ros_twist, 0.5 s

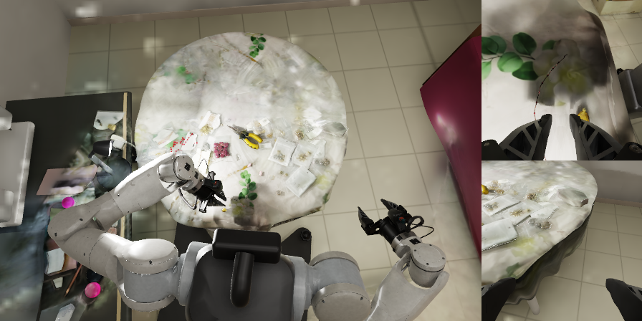R 249 -407 117, 75 30 -59, 38 -93 1, 82. L 252 87 23, -20 -56 -80, -98 12 17, 18. Camera 13 10 1140, 34 2 -94, 7 -100 1

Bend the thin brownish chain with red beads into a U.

right_twist: {linear: {x: 0.000, y: 0.000, z: 0.000}, angular: {x: 0.00, y: 0.00, z: 0.00}}
right_gripper: {position: 0.082}
left_twist: {linear: {x: 0.018, y: 0.003, z: 0.001}, angular: {x: -0.05, y: -0.09, z: 0.08}}
left_gripper: {position: 0.018}
